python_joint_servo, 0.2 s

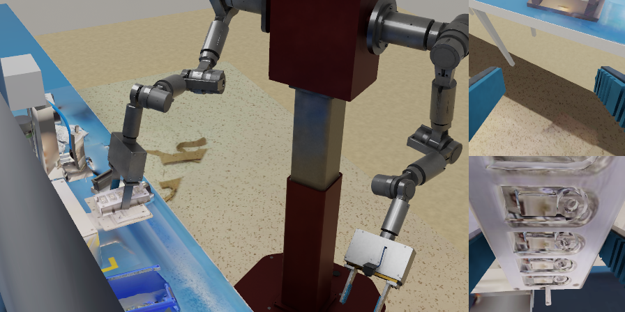R joints 150 -106 85 42 -11 -89 41, 531 -311 165, 27 -7 -96, 43 90 6, 74. L joints -78 -89 105 -102 20 43 -22, 469 381 99, 76 2 -65, 0 -100 -3, 74. Torso joints 305. Base. Camera 1564 777 1186, -71 -48 -52, -57 82 0
right.servo_j([2.626, -1.842, 1.475, 0.728, -0.188, -1.556, 0.708])
right.gripper.move(0.074)
left.servo_j([-1.357, -1.553, 1.826, -1.772, 0.349, 0.744, -0.380])
left.gripper.move(0.074)
torso.move(0.305)
base.move(0.000, 0.000, 0.000)

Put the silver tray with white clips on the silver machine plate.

right.servo_j([2.633, -1.842, 1.475, 0.768, -0.187, -1.604, 0.708])
